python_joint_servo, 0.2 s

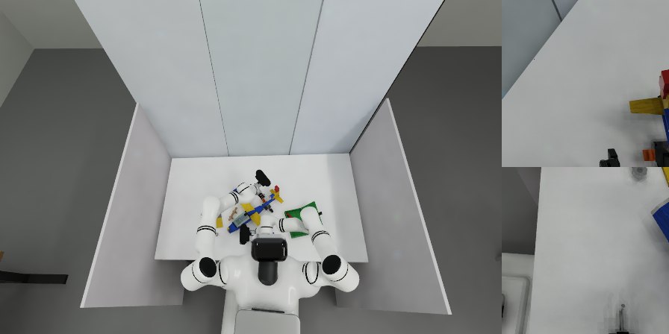R joints 65 119 -162 -64 58 50 -3, 215 55 32, 1 17 -98, 100 -2 0, 11. L joints -75 -104 154 45 109 38 177, 478 14 118, 35 -22 -91, -80 -58 -17, 49. Camera -90 41 1522, 46 2 -89, 0 -100 -2
right.servo_j([1.129, 2.077, -2.825, -1.108, 1.015, 0.874, -0.054])
right.gripper.move(0.011)
left.servo_j([-1.313, -1.822, 2.696, 0.786, 1.895, 0.659, 3.089])
left.gripper.move(0.049)

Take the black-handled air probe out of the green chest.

right.servo_j([1.124, 2.090, -2.827, -1.082, 1.018, 0.863, -0.066])
right.gripper.move(0.000)
left.gripper.move(0.050)
